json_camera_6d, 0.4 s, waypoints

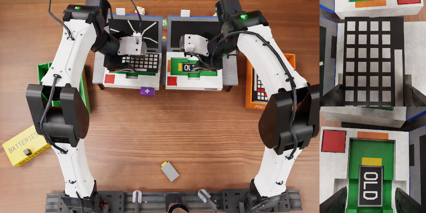R 108 -140 834, -51 22 83, 0 -97 25, 50. L -86 -144 841, 54 26 80, -8 96 -25, 64. Camera 902, -2 -31 -95
{"right": {"position": [0.108, -0.140, 0.834], "rotation": [-0.859, -0.129, -0.496, -0.001, -0.967, 0.254], "gripper": 0.050}, "left": {"position": [-0.086, -0.144, 0.841], "rotation": [0.838, -0.068, -0.541, -0.083, 0.964, -0.251], "gripper": 0.064}}

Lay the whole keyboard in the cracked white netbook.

{"right": {"position": [0.108, -0.140, 0.834], "rotation": [-0.859, -0.129, -0.496, -0.001, -0.967, 0.254], "gripper": 0.050}, "left": {"position": [-0.084, -0.138, 0.859], "rotation": [0.833, -0.093, -0.545, -0.082, 0.954, -0.289], "gripper": 0.023}}
